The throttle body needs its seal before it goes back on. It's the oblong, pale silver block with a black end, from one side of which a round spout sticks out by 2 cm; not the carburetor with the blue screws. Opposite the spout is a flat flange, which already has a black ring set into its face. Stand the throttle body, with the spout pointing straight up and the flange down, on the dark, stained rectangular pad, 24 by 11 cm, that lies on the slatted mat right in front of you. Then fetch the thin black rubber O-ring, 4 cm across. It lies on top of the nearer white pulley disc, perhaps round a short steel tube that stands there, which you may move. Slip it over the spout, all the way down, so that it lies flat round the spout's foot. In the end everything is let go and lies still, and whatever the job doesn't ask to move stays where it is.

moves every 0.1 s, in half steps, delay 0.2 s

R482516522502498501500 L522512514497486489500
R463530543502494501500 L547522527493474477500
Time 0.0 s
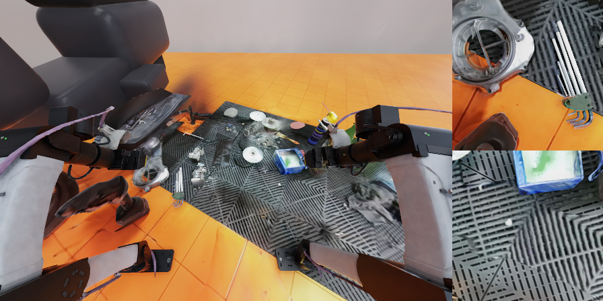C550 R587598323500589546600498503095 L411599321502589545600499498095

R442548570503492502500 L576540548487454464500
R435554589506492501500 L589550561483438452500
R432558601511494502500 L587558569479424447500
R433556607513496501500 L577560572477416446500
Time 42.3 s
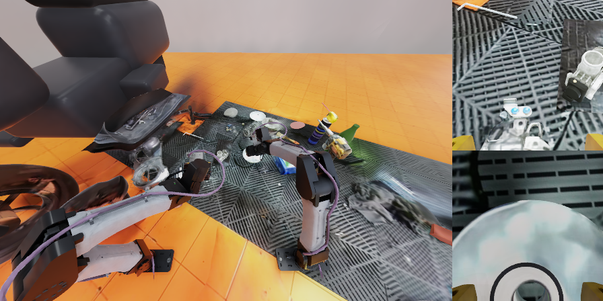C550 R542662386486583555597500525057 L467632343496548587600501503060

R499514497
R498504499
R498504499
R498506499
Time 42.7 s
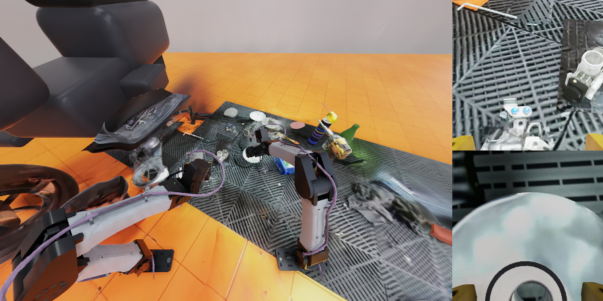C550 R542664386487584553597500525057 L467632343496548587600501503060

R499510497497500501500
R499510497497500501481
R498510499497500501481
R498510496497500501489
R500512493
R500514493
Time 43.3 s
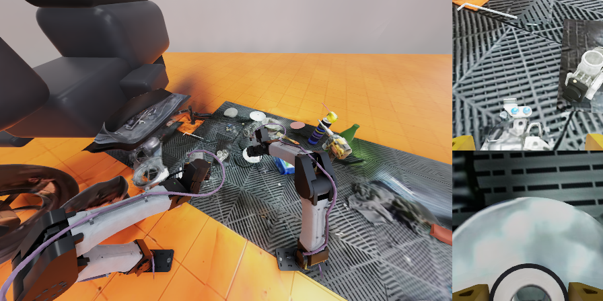C550 R542664387487583554597499524043 L467632343496548587600501503060

R500512493
R500514493496500500506
R500514493
R500514493
R500512493
R500512493
R500512493
R500512493
R500512493
R500512493
R500512493
R500512493
R500512493
R499512494
R500512493
R499512494
R499512494
R500512493
R499512494
R499512494
R500512493
R500512493
R500512493
R499512494
R500512493
R500512493
R500512493
R500512493
R500496496500500500500
R499478497502500501500
R498466499506500501500
R497452501508500503500
R497452501508500503500
R497454501508500503500
R497454501508500503500
R497454501508498503500
R497454501508498503500
R497454501508498503500
R497454501508498503500
R497454501508498503500
R499454502508500503500
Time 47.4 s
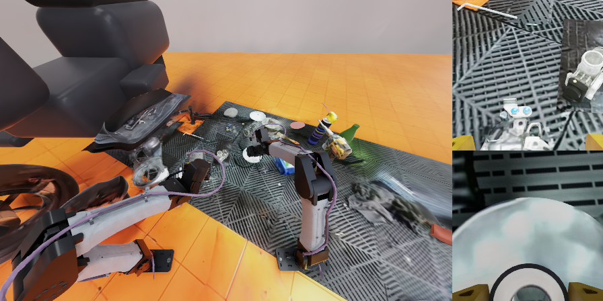C550 R542664386487583554597500524043 L467632343496548587600501503060

R499458506509500501500
R499466509509500501500
R499480509507500500500
R499482509507500500500
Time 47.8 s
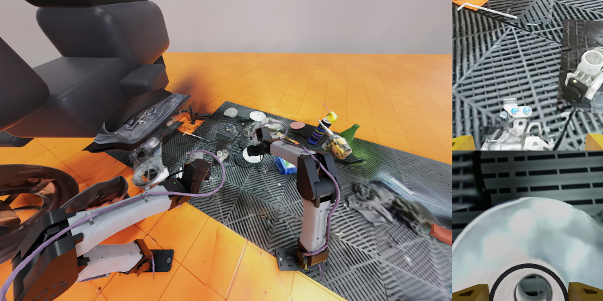C550 R542660386486583554597501524043 L467632343496548587600501503060

R498482511507500500500
R498482511507500500500
R498482511507500500500
R500482512507500500500
R500482512507500500500
R500482512507500500500
R500482512507500500500
R500482512507500500500
R501482510507500500500
R501482510507500500500
R501484510506500501500
R499488509
R500492507
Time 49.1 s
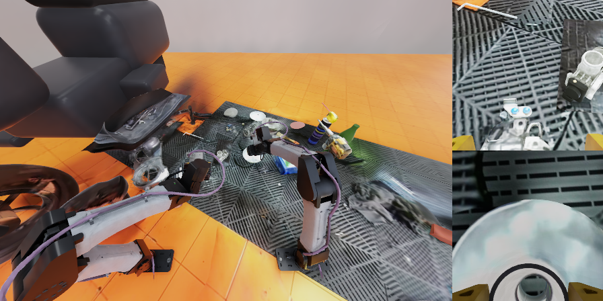C550 R542659386486582555597501525043 L467632343496548587600501503060

R500492507
R472474504504496500500
R443456500504490500500
R421444498504486500500
R415440496504484500500
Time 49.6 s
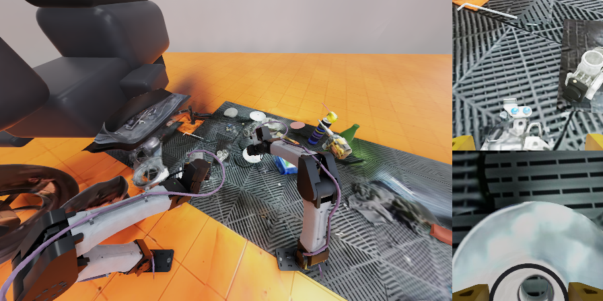C550 R539658386484582555596501527043 L467632343496548587600501503060

R424450490501486498500
R430468487498488499500
R429480486497488498500
R428492488495488497500
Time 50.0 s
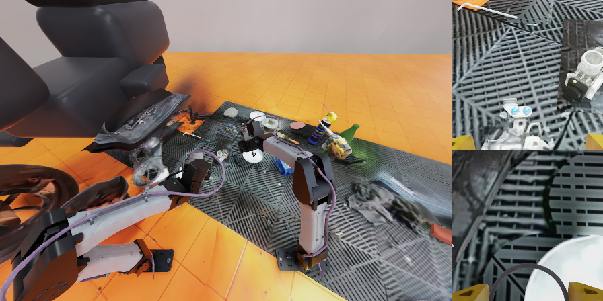C550 R524647385477579557593501537043 L467632343496548587600501503060

R422508489495488497500
R421530490492486495500
R421550486490486494500
R423556487488486493500
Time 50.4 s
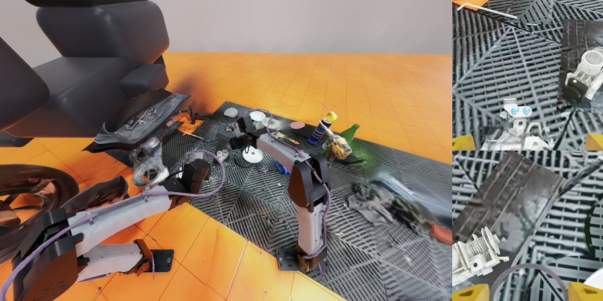C550 R509639383470576557589501545043 L467632343496548587600501503060

R428552488490488494500
R435544495492490495500
R448544496493492496500
R472544499492496495500
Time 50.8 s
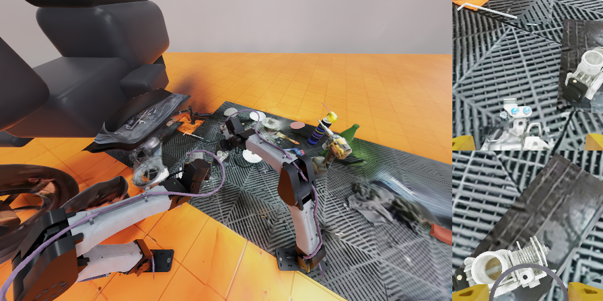C550 R495642381466577553585501553043 L467632343496548587600501503060

R481552500493498493500
R485554502491498492500
R480556502493498493500
R480554502493498493500
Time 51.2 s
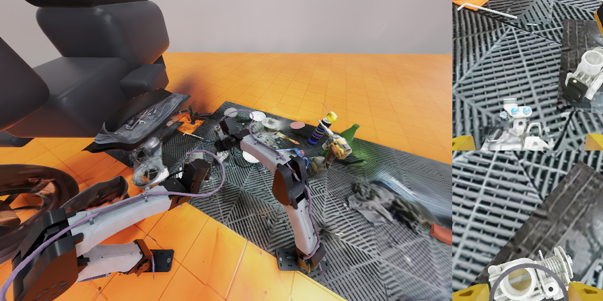C550 R491642380465578552583501555043 L467632343496548587600501503060

R487556501491498492500
R492556505491500492500
R499558506491500492500
R500562504491500492500
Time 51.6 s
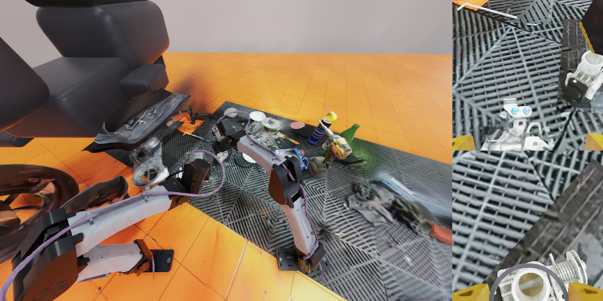C550 R488644380465578551582501557043 L467632343496548587600501503060

R501560503491500492500
R501552503493500493500
R501544503494500494500
R500540504494500494500
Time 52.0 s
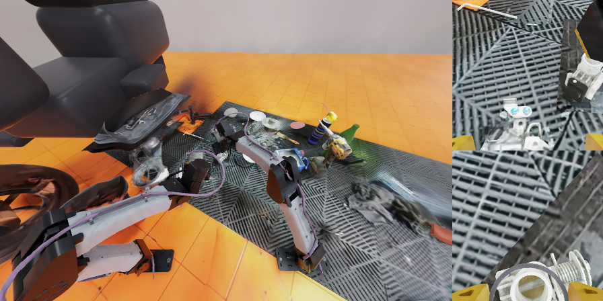C550 R488647380466580549582501557043 L467632343496548587600501503060

R500540504494500494500
R500540504494500494500
R501544503494500494500
R502546501494500494500
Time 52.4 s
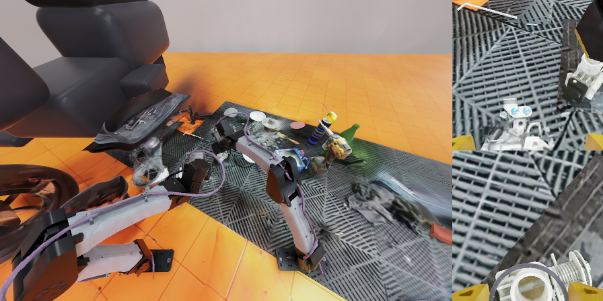C550 R488647381465580550582501557042 L467632343496548587600501503060

R502546501494500494500
R502546501494500494500
R502546501494500494500
R502546501494500494500
R502544501494500494500
R502534501495500497500
R501516503
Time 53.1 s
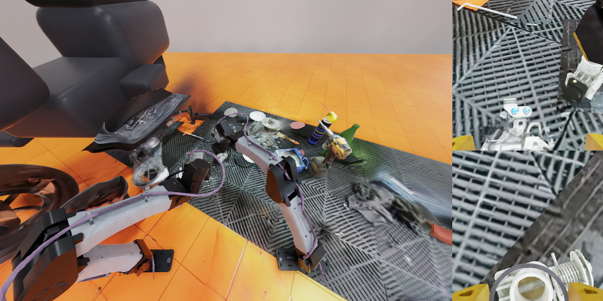C550 R488650381467581548582501557042 L467632343496548587600501503060

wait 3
R501506503
R503512502498500499500
R503514502
R503520502498500496500
R503522502
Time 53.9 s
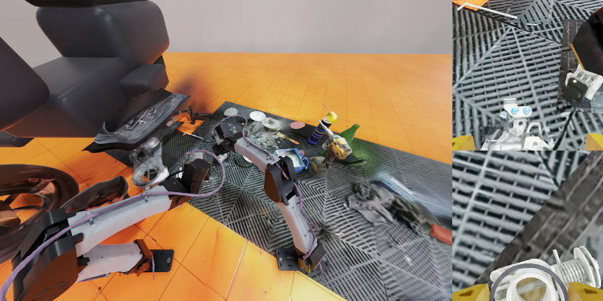C550 R488653380467582547582501557042 L467632343496548587600501503060

R503520502
R503518502497500498500
R503518502
R503520502
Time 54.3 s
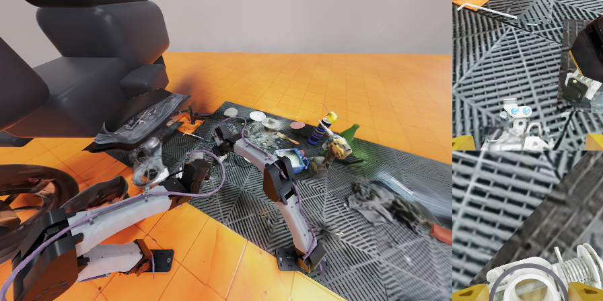C550 R488656380468583546582501557042 L467632343496548587600501503060

R503518502498500496500
R503518502
R503518502
R503516502498500499500
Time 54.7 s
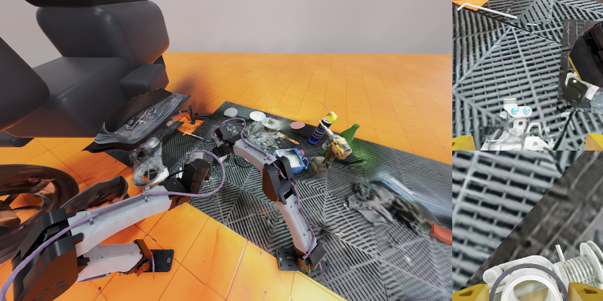C550 R488659380469584544582501557042 L467632343496548587600501503060

R503516502497500498500
R504518500
R504520500
R504516500497500498500
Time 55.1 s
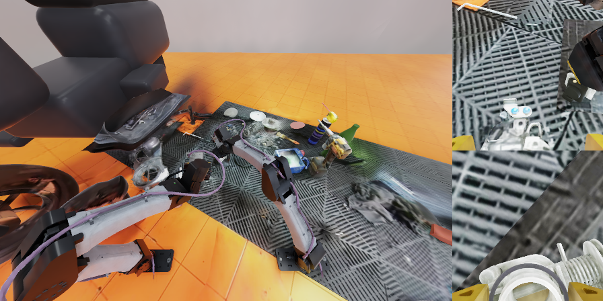C550 R489661380470585543582501557042 L467632343496548587600501503060

R504514500
R504514500
R500500500500500500500
hold
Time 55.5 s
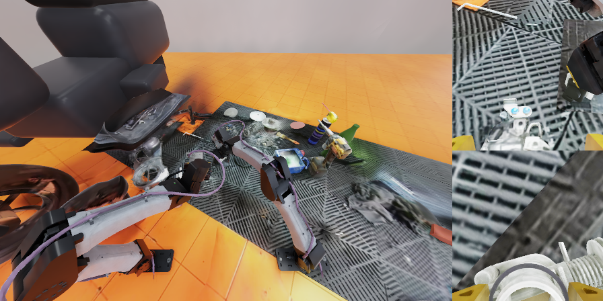C550 R489662380470585543583500556042 L467632343496548587600501503060

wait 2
R500500500500500500514
R500500500500500500514
R500500500500500500510
hold
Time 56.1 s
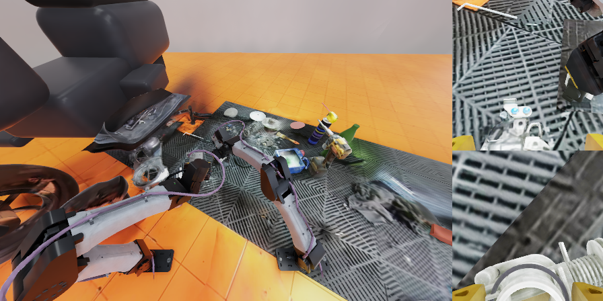C550 R489662380470585543583500557055 L467632343496548587600501503060

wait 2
R499472502505500503500
R499444502508500505500
R499414502514500509500
R501386498519500512500
R513378482522500514500
R521380471524500518500
R523398467523500517500
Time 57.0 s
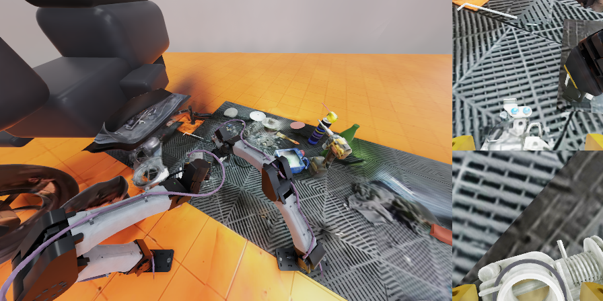C550 R489657379469584545582500557056 L467632343496548587600501503060

R517414477524500515500
R508430491520500513500
R505440492517500511500
R505442492517500511500
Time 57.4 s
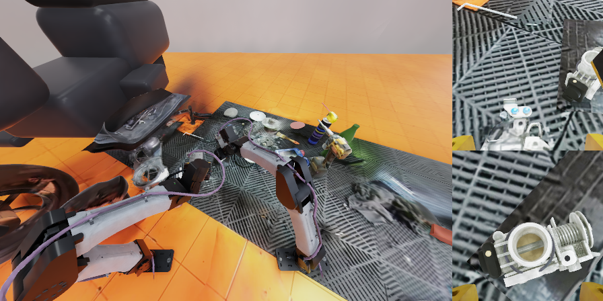C550 R494650372466580549582500557056 L467632343496548587600501503060

R507442488515500510500
R506438490515500510500
R504436493515500510500
R505438492515500510500
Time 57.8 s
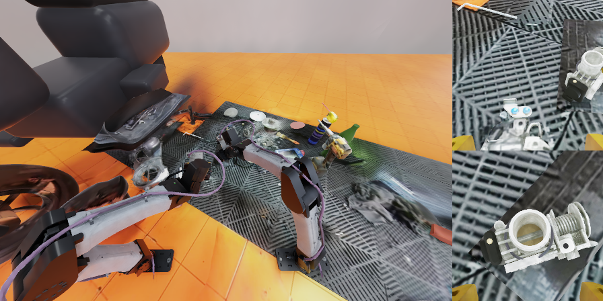C550 R495649370465578551582500557056 L467632343496548587600501503060

R507442488514500509500
R505446492514500509500
R501448498512500507500
R497452501512500507500
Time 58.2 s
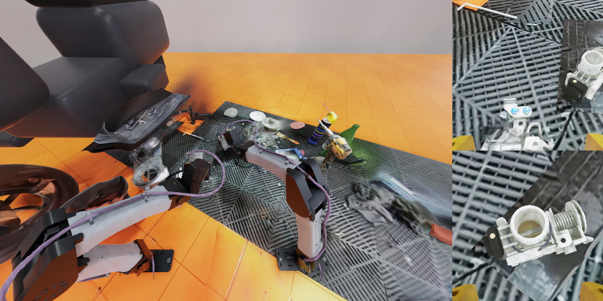C550 R496647368463577553582500557056 L467632343496548587600501503060

R497454501510500506500
R498456499510500506500
R500456500508500505500
R500456500508500505500
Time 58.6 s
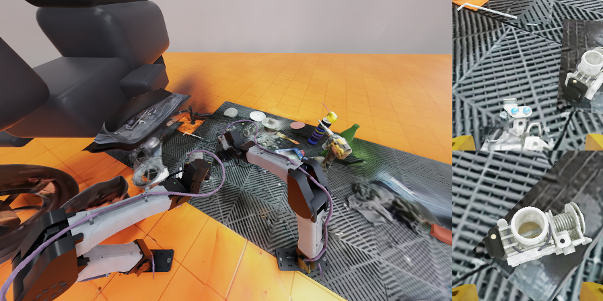C550 R496646369463576553582500557056 L467632343496548587600501503060

R500456500508500505500
R498456499508500505500
R498456499508500505500
R500456500508500505500
R500456500508500505500
R500456500508500505500
R500456500508500505500
R498456499508500505500
R498460499508500505500
R500470500507500504500
R500484500
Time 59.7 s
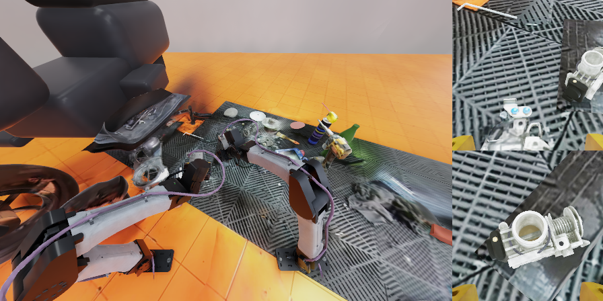C550 R496643369462574555582500557056 L467632343496548587600501503060

R499492497
R499492497
R501492498
R499490497
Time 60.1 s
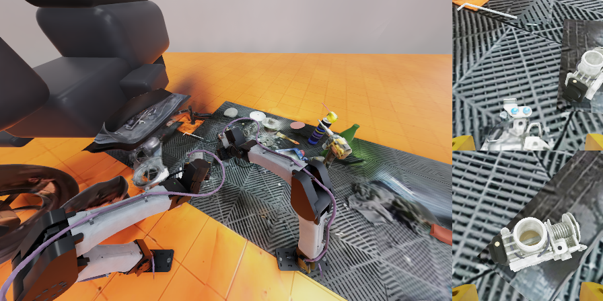C550 R496642369461574556582500557056 L467632343496548587600501503060

R499490497
R501490498
R501490498
R499490497
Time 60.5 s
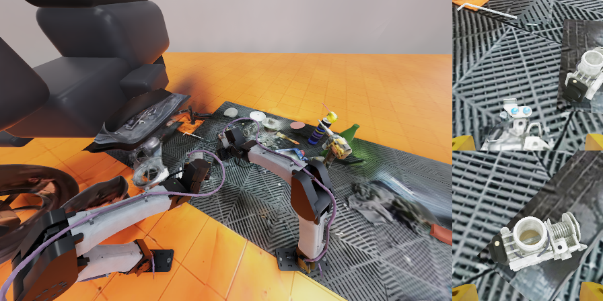C550 R496642369461574556582500557056 L467632343496548587600501503060

R500490500
R500490500
R500490500
R498490499
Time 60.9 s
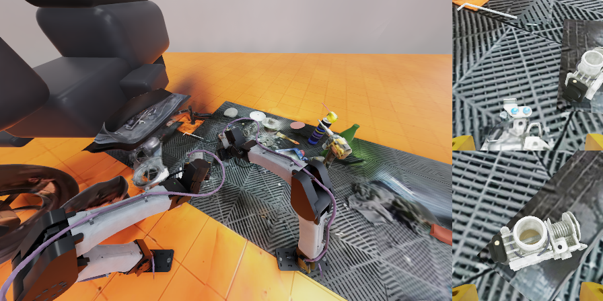C550 R496642369461574555582500557056 L467632343496548587600501503060

R498490499
R500490500
R500490500
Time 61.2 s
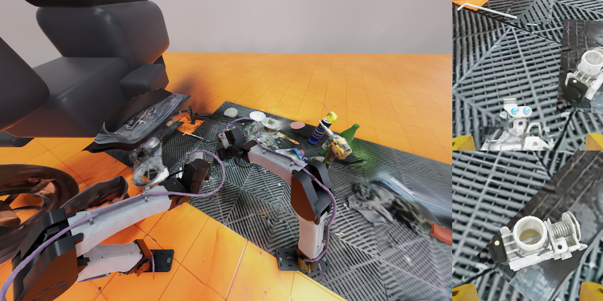C550 R496642369461574555582500557056 L467632343496548587600501503060

R500490500
R498490499
R500490500
done
